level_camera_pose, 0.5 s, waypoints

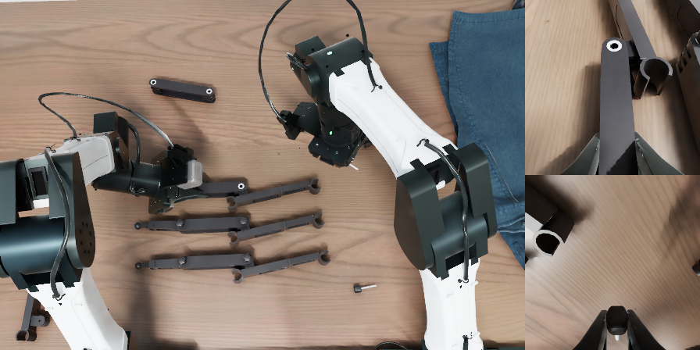R 124 823 325, 18 97 -14, 53 3 85, 12. L -132 882 289, 81 59 3, 4 -1 -100, 19. Camera 907, -2 94 34, 100 2 0
R531706331518597486553503585012 L467720322581559503504499400019

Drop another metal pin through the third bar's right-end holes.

R521699327480598491544517588008 L467720322581559503504499400011
